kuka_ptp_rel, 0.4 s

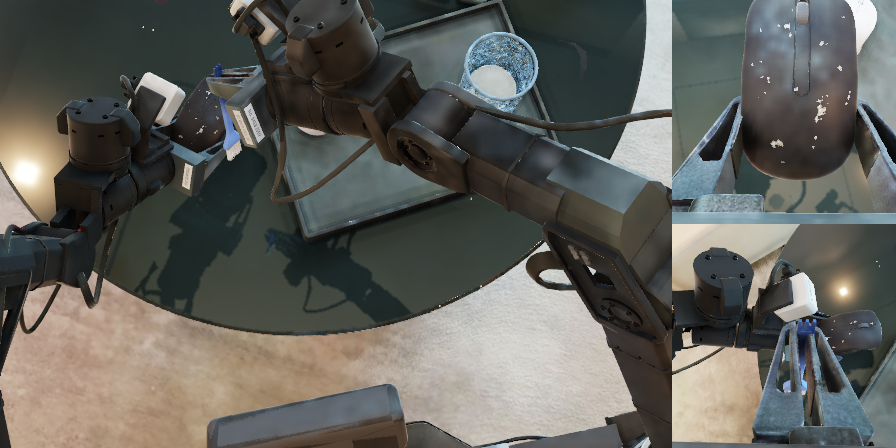R joints 40 118 -103 11 9 10, 426 39 332, 48 71 -53, 62 -69 -37, 6. L joints -20 124 -58 -32 -17 8, 456 89 126, 51 -58 -64, -65 -74 16, 62. Camera 100 -3 1081, 22 -4 -97, -20 -98 0

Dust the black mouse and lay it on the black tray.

R: GRIP(0.0)
L: PTP_REL {A1 -7.87, A2 -10.14, A3 14.78, A4 -13.10, A5 3.26, A6 -11.94}
L: GRIP(20.7)
